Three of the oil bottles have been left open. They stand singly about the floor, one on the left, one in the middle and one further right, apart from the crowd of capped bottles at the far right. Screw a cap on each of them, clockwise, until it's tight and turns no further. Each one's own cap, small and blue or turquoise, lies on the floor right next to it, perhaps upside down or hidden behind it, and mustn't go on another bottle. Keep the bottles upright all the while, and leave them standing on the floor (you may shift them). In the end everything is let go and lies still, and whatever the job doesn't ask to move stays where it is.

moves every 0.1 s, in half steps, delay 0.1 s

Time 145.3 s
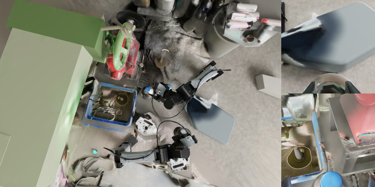C582 R516792298421551535540499592063 L573794230568558544553502415024

L494516518508484483490
L485496516509484479490
L482470516508486473490
L482480514506486479490
L487492513501488488490
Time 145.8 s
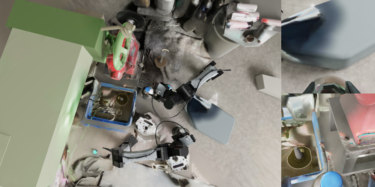C582 R516792298421551535540499592063 L574808230568557545554502416024

L491506511498488496490
L494510511496490502490
L496516512493488505490
L497516510493490505490
L499514507493490505490
